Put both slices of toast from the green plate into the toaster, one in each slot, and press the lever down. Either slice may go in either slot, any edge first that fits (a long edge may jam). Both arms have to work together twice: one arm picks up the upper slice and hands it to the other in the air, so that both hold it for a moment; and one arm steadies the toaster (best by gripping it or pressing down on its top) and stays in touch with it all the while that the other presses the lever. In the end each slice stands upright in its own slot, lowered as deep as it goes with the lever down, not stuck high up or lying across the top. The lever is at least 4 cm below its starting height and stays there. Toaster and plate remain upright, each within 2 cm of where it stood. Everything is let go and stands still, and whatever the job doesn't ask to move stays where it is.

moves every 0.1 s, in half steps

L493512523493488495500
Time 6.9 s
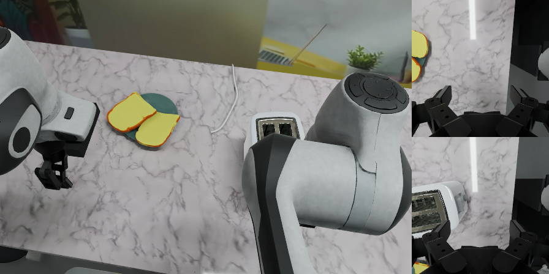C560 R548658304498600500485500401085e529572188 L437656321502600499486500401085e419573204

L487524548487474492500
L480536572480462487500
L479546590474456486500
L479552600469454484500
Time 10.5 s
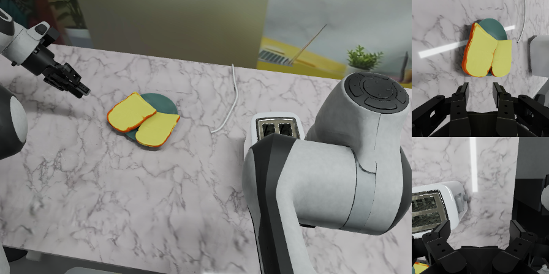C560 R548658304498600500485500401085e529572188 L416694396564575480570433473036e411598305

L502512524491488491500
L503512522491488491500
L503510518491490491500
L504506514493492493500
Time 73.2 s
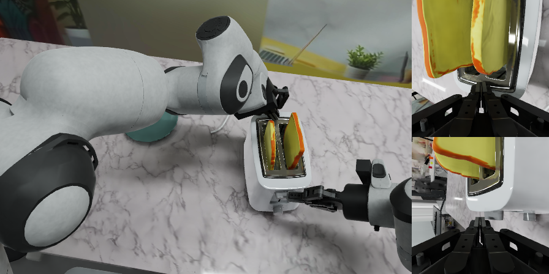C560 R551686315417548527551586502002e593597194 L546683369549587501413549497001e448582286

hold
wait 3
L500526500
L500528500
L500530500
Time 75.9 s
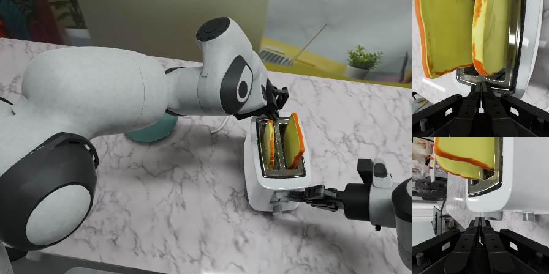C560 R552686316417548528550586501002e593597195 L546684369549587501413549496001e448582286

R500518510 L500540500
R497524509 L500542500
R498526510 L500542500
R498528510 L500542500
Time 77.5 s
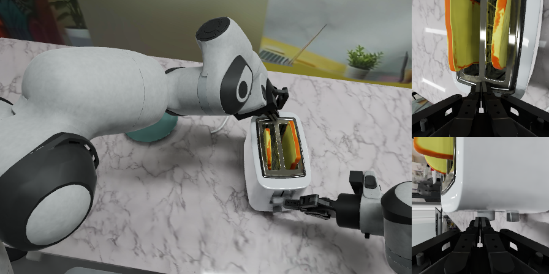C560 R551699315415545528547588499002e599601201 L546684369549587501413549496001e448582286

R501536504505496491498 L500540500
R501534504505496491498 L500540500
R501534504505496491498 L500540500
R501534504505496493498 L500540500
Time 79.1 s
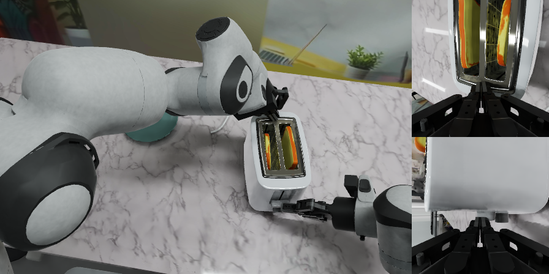C560 R551706315416547527549587501002e602604204 L546684369549587501413549496001e448582286

R501504506e506510497 L500536500
R501504506 L500536500
R501504506 L500536500
R501504506 L500536500
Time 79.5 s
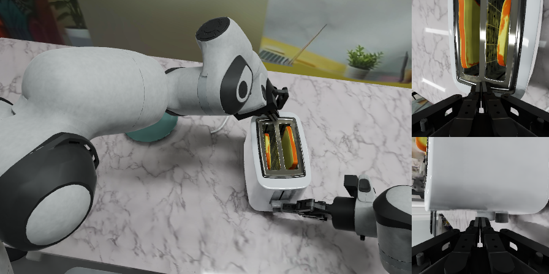C560 R551706315416547527549587502002e602605203 L546684369549587501413549496001e448582286

R501504506 L500536500
R519482495 L500536500
R536460486 L500536500
R536460486 L500536500
R549442476 L500532500
R554430470 L500526500
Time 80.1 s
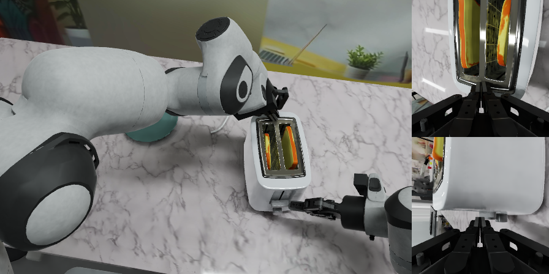C560 R556701315416547529550587504002e600604199 L546684369549587501413549496001e448582286

R550432468 L500524500
R554428468494500499514 L500502500
R554428466492500499500 L498480500
R542438469492498499530 L494452501502502502519
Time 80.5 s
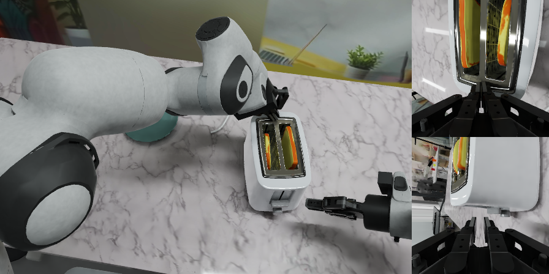C560 R564691313416546530549587505014e596602192 L547683369549587501413549496002e448582286

R530450473491498497520 L490430500502502502519
R515468480490498498516 L487432496502502502517
R501478482490498498531e479476497 L477432493501500504537
R496484484490498498526e482476499 L470442490501498504533
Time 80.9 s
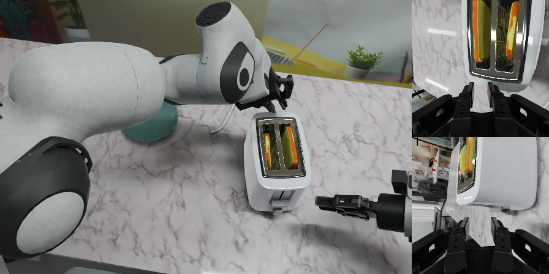C560 R568687312416546530549587505038e595602190 L547675370550587501413550498028e447580284

R495484482490498498526 L468448491499498504531
R495486482490498500515 L472462490499498504518
R497486480490498500530 L472468490499498504537
R497486480492498499527 L474472490498498502533
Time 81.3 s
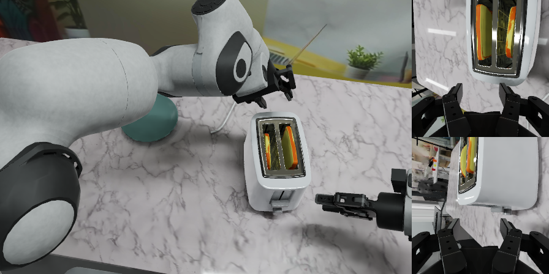C560 R567687312416546530549587505064e595602190 L545669370550587501413550498060e445578281

R499486482492498499526 L476474489498498502531
R499486482491498497515 L476474489498498502518
R497484482491498497500 L476474487498498502505
R497484482491498497500 L478474487
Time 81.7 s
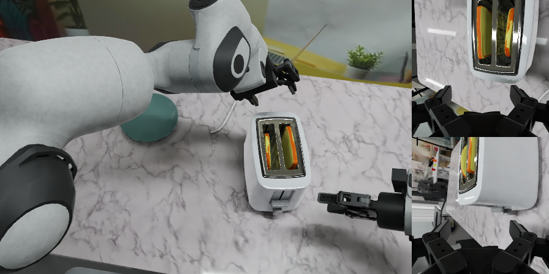C560 R568686312416546530549587505085e594602190 L544667370550587502413550498085e445577280

R497486482492498499500 L478474487
R497488482492498499500 L480480487
R497488482492498499500 L482484489
R500490484491500497500 L482490489
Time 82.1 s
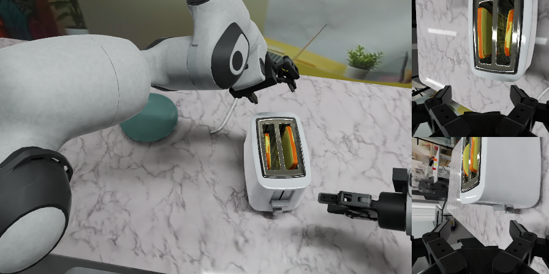C560 R567685311416546529549587504085e594601189 L544665370550587502413550499085e444576279

R500496488493500497500 L484492488
R499502490 L484492488
R497506494 L484492488
R493506497 L484494490
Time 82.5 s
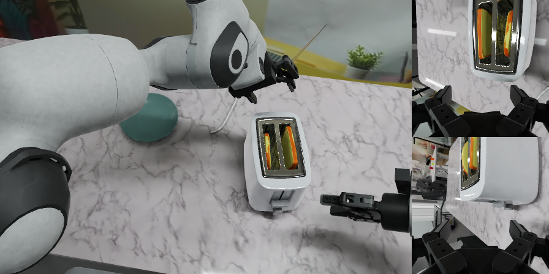C560 R568684309417548528550586502085e592599189 L543664370549587501413549498085e444576279

R494504501 L486496490
R496500503 L491500491
R499498504 L497502490
R499498506 L499502494
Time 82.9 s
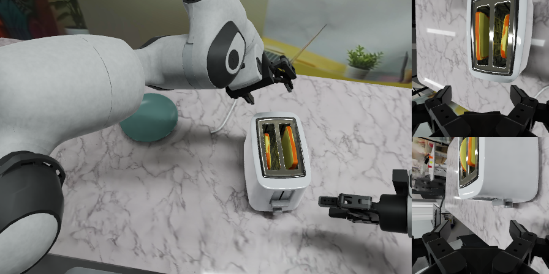C560 R567685309417549527551586501085e592598189 L541663369549587501413549497085e443575277

R499498506
R499498506 L503502504
R501498506 L503500506
R501498506 L503500506
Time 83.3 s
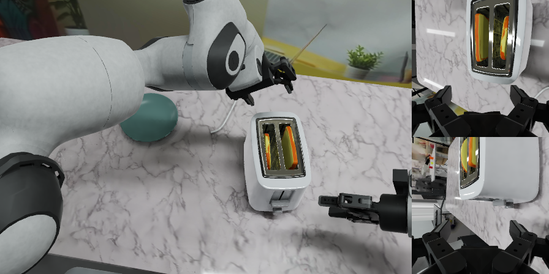C560 R567685309416548527550587501085e592598189 L541664368548587501413548497085e443575277

R501500504 L503500506
R501500504 L503500506
L503500506
L503500504
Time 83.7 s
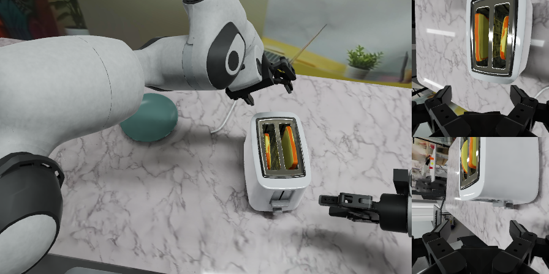C560 R567685309417548528550586501085e592598189 L541664368548587501413548497085e443575277

L503500504
L503500504
L503500504
L503502504
L502502502
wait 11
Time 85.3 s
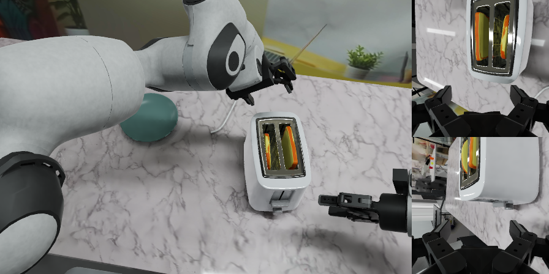C560 R567685309417548528550586502085e592598190 L541664369549587501413549497085e443575277

done
